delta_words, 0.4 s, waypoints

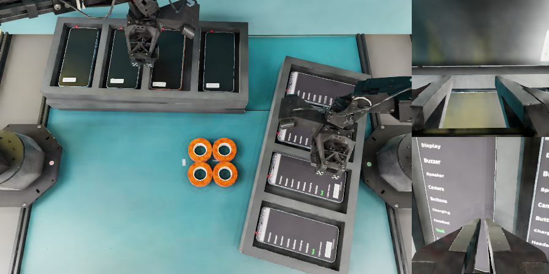R 239 620 134, -10 94 -32, 25 34 91, 3. L -136 587 394, -2 100 -2, -4 -2 -100, 38. Camera 694, -1 96 29, 100 1 0

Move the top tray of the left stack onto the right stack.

R left 4 up 26 away 4 tipaway 1 ccw 4 close 1 L right 1 up 22 away 1 tipaway 2 ccw 3 tipright 2 close 1
